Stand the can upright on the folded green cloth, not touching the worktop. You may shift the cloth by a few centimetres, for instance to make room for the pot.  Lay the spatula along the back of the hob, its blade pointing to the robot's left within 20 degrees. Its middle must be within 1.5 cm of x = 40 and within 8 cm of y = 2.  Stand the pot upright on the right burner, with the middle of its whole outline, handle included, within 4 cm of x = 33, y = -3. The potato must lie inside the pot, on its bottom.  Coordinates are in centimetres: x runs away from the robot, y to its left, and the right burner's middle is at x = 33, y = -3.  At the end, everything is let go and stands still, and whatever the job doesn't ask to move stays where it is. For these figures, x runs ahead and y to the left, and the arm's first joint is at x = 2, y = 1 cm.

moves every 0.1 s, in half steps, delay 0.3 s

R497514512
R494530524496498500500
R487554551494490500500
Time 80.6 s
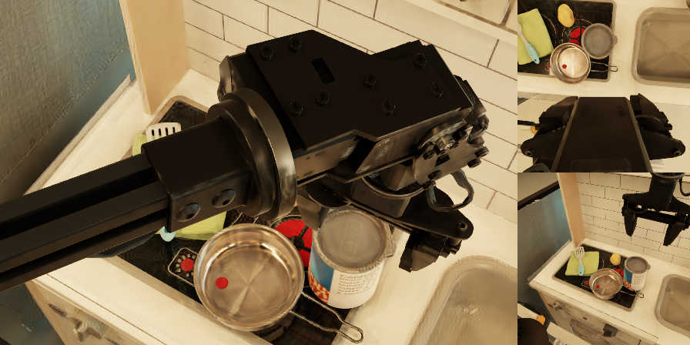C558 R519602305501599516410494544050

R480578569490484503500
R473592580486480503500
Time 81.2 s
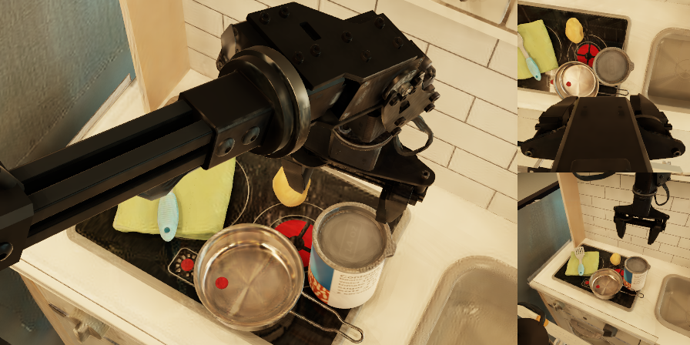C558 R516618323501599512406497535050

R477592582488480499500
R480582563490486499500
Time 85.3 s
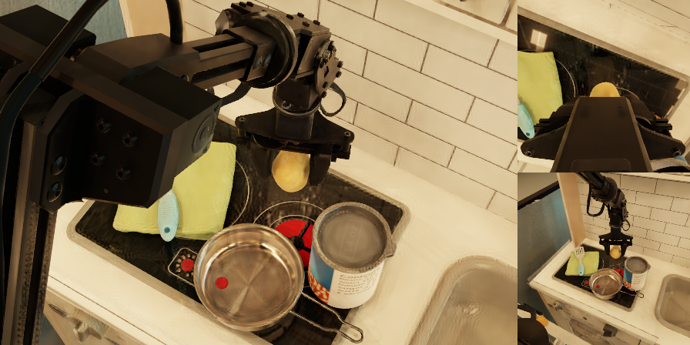C558 R509648344500600498401500515035

R502492500
R500494502
R500496502
hold
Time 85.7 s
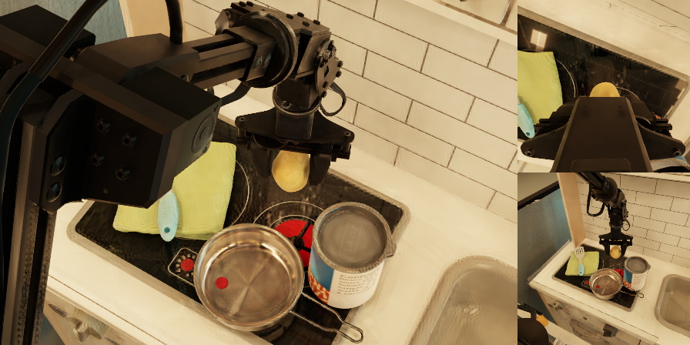C558 R509648344500600498401500515035

hold
R500482494500506500490
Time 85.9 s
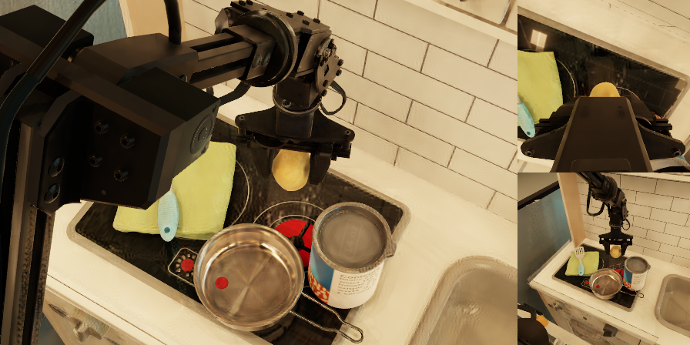C558 R509648344500600498401500515035

R497466490500510500490
R485466457502522500490
R471476426502532500490
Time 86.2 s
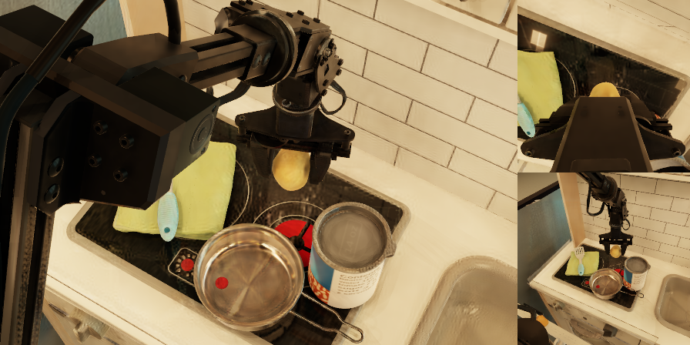C558 R509647344500600498401500517035

R462500402500540500490
R466514400502546500490
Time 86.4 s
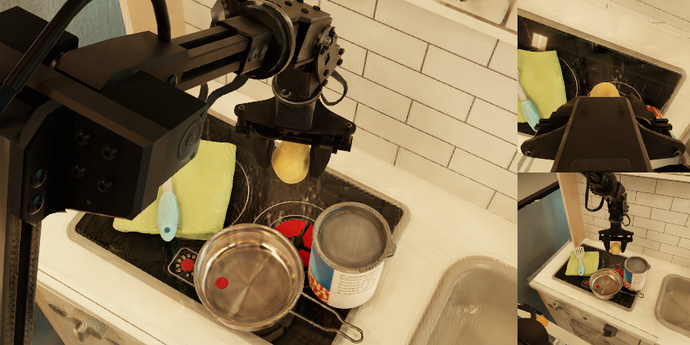C558 R508642342500600499403501523035

R473542420502542500490
R480564441500534500490
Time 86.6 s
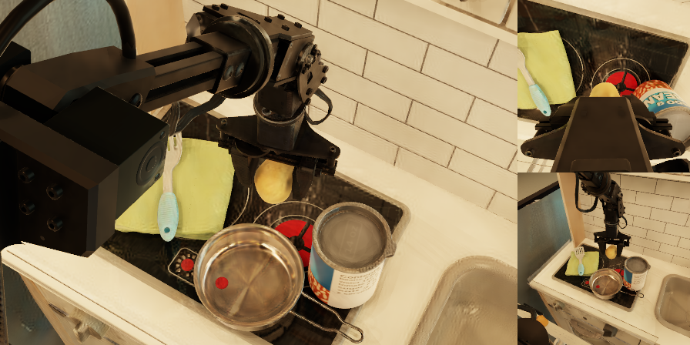C558 R504641332500600499407501536035

R490566467498520502490
R493562482498510502490
